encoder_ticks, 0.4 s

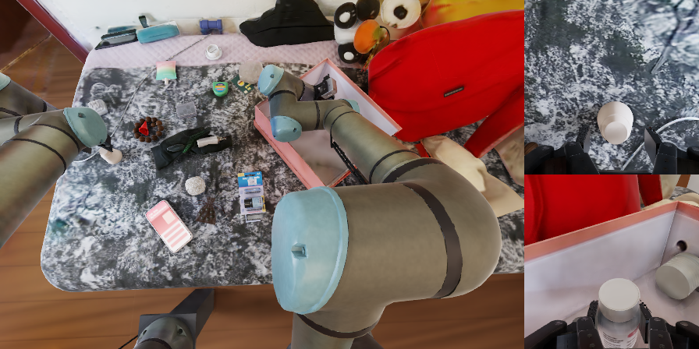R joints 92 -46 86 -129 -145 -86, 687 -306 64, 0 -82 -57, -100 0 0, 43. L joints 99 -65 98 -124 -90 4, 573 483 73, -1 0 -100, -11 99 0, 61. Camera 304 -16 713, 26 -2 -97, -3 -100 2
3097,1528,3032,586,396,1072,43,3180,1310,3167,640,1019,2092,61

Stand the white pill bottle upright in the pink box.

3097,1541,3033,572,396,1072,3,3180,1310,3167,640,1019,2092,60
